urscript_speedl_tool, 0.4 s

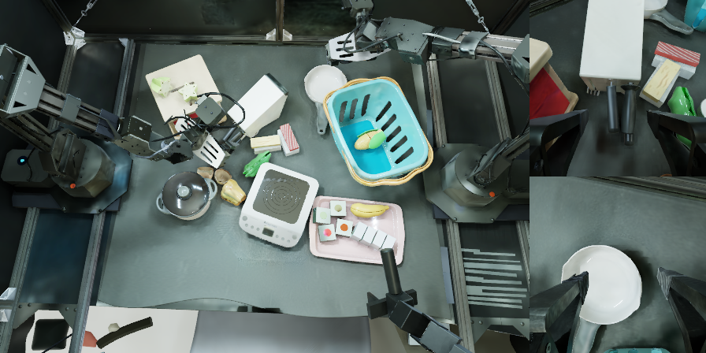R 186 806 608, -23 88 42, 96 14 24, 63. L -108 853 414, 54 68 49, 70 -3 -72, 63. Camera 909, -1 94 34, 100 1 0

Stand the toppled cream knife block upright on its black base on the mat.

speedl(in_tool([0.000, 0.000, 0.000, 0.00, 0.00, 0.00]), a=5) # right
rq_move(0) # right
speedl(in_tool([-0.001, 0.007, 0.021, -0.02, 0.03, -0.02]), a=5) # left
rq_move(0) # left
